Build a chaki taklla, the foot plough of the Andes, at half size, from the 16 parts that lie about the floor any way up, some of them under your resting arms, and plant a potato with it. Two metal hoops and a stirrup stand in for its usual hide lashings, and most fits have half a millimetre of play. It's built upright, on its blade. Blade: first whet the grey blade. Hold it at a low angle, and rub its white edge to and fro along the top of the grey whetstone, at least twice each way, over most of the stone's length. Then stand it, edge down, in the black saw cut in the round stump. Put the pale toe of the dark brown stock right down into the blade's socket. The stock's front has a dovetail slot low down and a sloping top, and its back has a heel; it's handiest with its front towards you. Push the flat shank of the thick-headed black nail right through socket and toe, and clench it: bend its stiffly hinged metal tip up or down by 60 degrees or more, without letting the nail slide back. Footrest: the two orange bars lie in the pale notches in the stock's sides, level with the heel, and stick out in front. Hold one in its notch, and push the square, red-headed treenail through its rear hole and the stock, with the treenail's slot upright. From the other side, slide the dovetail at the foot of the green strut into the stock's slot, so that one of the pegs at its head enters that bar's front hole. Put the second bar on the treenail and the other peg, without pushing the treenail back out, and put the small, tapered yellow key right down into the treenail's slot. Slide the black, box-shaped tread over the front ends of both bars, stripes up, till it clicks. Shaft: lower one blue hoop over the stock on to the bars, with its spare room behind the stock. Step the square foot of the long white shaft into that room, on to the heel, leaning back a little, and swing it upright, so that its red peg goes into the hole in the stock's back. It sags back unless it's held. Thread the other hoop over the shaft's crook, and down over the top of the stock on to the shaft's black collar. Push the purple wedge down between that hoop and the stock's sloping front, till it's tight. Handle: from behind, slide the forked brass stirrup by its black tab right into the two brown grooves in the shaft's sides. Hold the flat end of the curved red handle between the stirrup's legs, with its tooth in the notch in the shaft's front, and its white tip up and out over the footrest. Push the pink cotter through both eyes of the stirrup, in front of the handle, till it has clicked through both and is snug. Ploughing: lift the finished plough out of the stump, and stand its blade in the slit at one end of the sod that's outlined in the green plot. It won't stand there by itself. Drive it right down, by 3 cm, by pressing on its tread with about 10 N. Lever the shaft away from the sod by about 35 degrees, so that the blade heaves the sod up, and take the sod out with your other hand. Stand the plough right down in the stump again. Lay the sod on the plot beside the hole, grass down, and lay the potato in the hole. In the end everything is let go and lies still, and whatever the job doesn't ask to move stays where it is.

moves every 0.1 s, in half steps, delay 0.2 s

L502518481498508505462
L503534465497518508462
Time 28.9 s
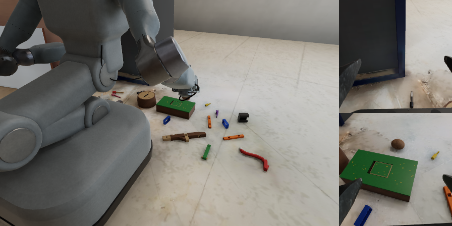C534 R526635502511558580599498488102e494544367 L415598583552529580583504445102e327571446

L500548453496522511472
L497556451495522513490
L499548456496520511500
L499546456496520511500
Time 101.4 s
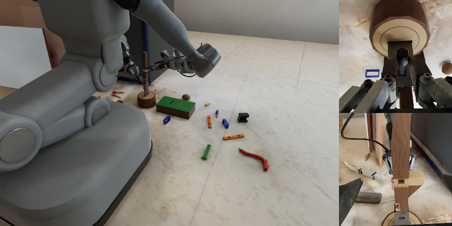C534 R468617555418526550552500586101e533566433 L449652564544586474553499584014e351528567

L513500490
L511500490497500499490
L514500491
L514500491
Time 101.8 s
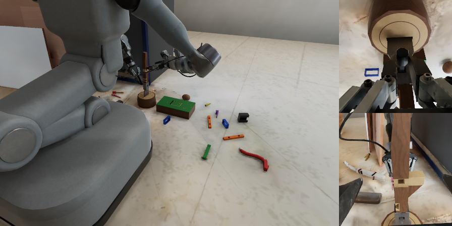C534 R468617555418526550552500586101e533566433 L451652562544586473553499584014e352529567

L514500491
L512500492
L514500491
L510500493
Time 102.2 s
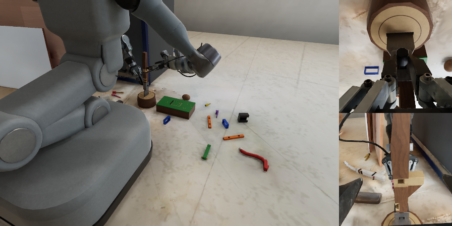C534 R468617555418526550552500586101e533566433 L453652561544586473554499584014e354529567

L509498491
L511498490
L510498493
L505498496
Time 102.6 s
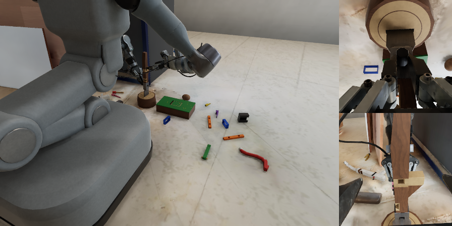C534 R468617555418526550552500586101e533566433 L455652560544586473554499584014e355530567

L505498496
L505498496
L505498496
L505498496
L505498496
L505500496
R503508501504496494460 L505500496
R504518500509490487460 L505498496
R507526501514486482460 L505498496
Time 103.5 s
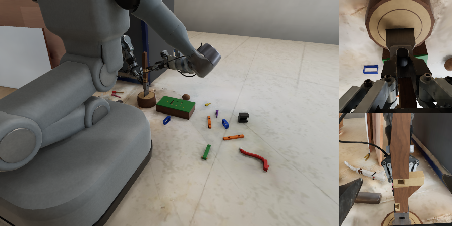C534 R468617555417527550551499586096e533566433 L455652560544586473553499585015e355530567

R508532503517484479460 L505500496
R509536505518482476460 L505500496
R511536504519482475460 L505498496
R511534504520482477469 L505498496
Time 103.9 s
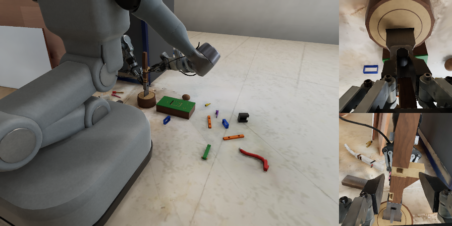C534 R469622556417533544541482590039e533567437 L455652560544586473553500585015e355530567

R510534502518482478483 L505498496
R508532503518484478500 L505498496
R507530501518484478500 L505500496
R506526499520482477500 L505500496
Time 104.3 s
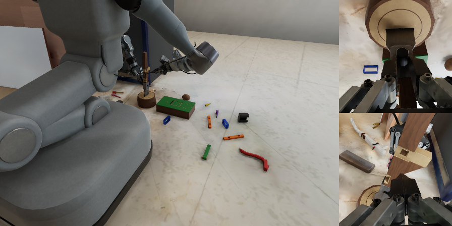C534 R471629556418541539523463590000e533567442 L455652560544586473553500585015e355530567

R505524502520482477500 L505498496
R504522500520484477500 L505498496
R502520499521484479500 L505500496
R500516496521482479500 L505498496
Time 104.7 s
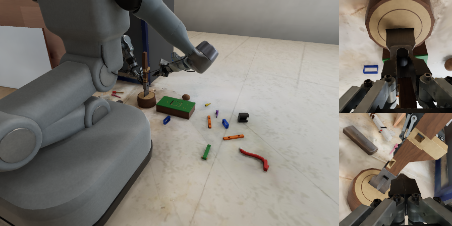C534 R473635557421550535504447585000e533567445 L455652560544586473553500585015e355530567

R500514496521482479500 L505498496
R496510495521482479500 L505500496
R497510493521482479500 L505498496
R497506493522482481500 L505498496
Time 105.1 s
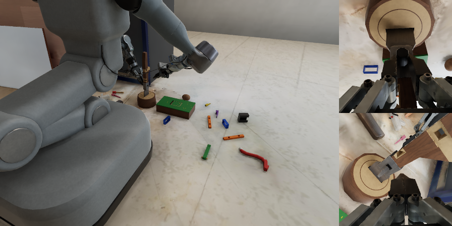C534 R473638556425558534484436575000e533567445 L455652560544586473553500585015e355530567

R498506492522484481500 L505500496
R498506492521484479500e521478492 L505500496
R498506490521482479500e527470496 L505498496
R500506491523480478500 L505498496
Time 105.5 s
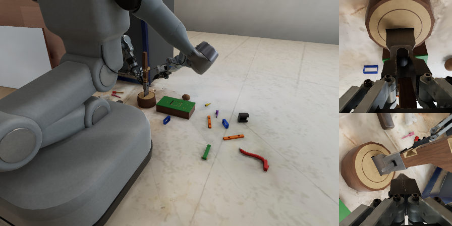C534 R472640555431563534465429560000e533567443 L455652560544586473553500585015e355530567

R498508490521482479500 L505498496
R490514494518484483500 L505498496
R486518498516486486500e518478509 L505500496
R488514499510492493500e526468517 L505500496
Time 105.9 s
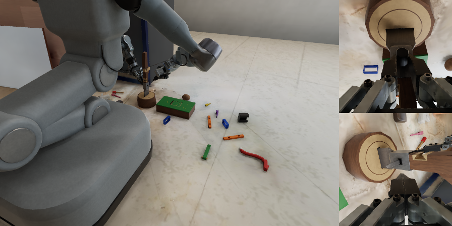C534 R472642554437568536446427543000e536563442 L455652560544586473553500585015e355530567

R496512497 L505498496
R498514501 L505498496
R495514503e511486519 L505500496
R494514505e514480524 L505498496
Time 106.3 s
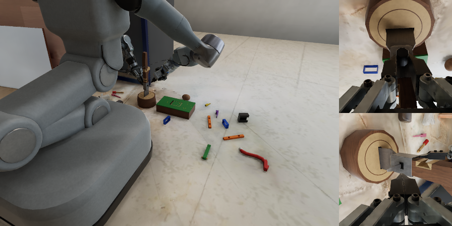C534 R470645554438569537441428535000e539560444 L455652560544586473553500585015e355530567

R499516503 L505498496
R501516502 L505498496
R499508503 L505498496
Re507490510 L505500496
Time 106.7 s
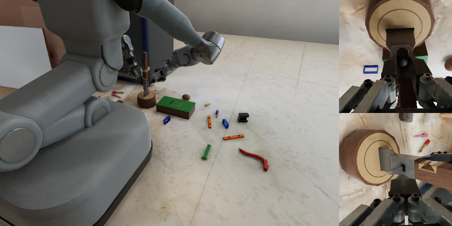C534 R468647555438569537441428535000e540559447 L455652560544586473553500585015e355530567

Re508488507 L505498496
R506502499 L505498496
R506504499 L505500496
R506502499 L505500496
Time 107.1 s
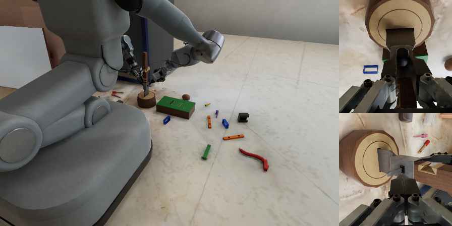C534 R467647555438569537441427535000e540558448 L455652560544586473553500585015e355530567

R504502498 L505498496
R504502498 L505498496
L505498496
L505498496
